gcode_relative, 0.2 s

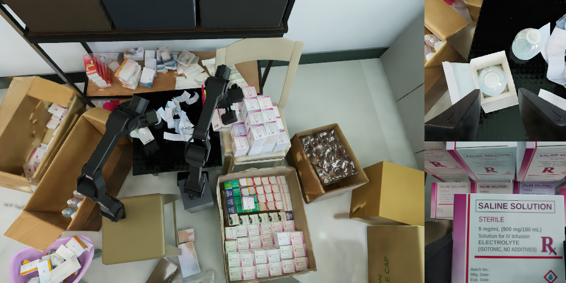R 281 -428 605, -5 -35 -93, -100 7 3, 60. L 315 -23 630, 41 5 -91, 8 -100 -2, 29. Camera -170 -222 1656, 30 -8 -95, -27 -96 0

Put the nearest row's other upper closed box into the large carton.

T1 G91 G1 X-17.6 Y-4.4 Z3.6 A0.8 B-0.2 C0.6 S56.3
T2 G91 G1 X0.0 Y0.0 Z0.0 A0.0 B0.0 C0.0 S28.4
